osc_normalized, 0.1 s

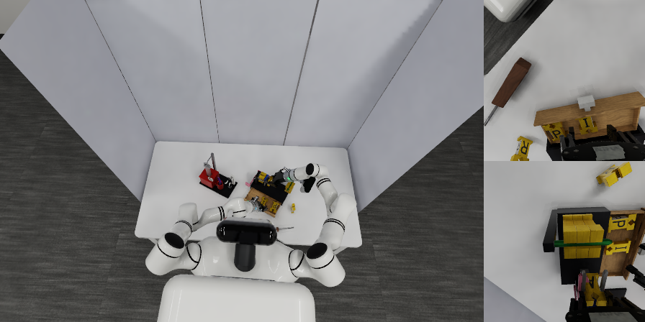R 470 -120 149, 23 49 -84, -90 45 2, 36. L 364 -68 65, 41 -32 -85, 61 79 0, 57. Camera -151 -2 1458, 48 3 -88, 7 -100 0

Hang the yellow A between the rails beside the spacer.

[0.016, 0.021, -0.008, 0.000, 0.000, 0.000, 0.23, 0.000, 0.000, 0.000, 0.000, 0.000, 0.000, -0.90]
